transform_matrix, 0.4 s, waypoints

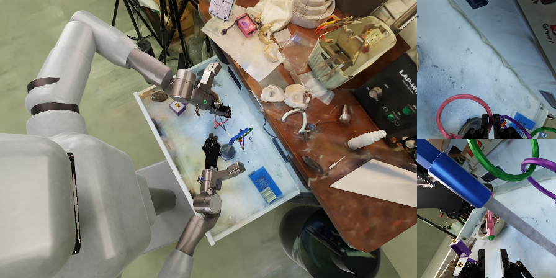R 337 144 93, 41 90 -15, 52 -36 -77, 20. L 418 199 131, 56 -26 -78, 63 -48 61, 6. Camera 244 -56 924, 8 23 -97, 94 -34 0
right matrix: 0.751 0.518 0.410 0.337 -0.242 -0.362 0.900 0.144 0.615 -0.775 -0.147 0.093; gripper: 0.020
left matrix: 0.534 0.629 0.565 0.418 0.838 -0.481 -0.256 0.199 0.111 0.610 -0.784 0.131; gripper: 0.006

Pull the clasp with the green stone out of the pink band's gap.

right matrix: 0.757 0.505 0.415 0.334 -0.256 -0.355 0.899 0.152 0.602 -0.786 -0.139 0.091
left matrix: 0.519 0.637 0.570 0.421 0.849 -0.465 -0.252 0.202 0.104 0.614 -0.782 0.132; gripper: 0.000
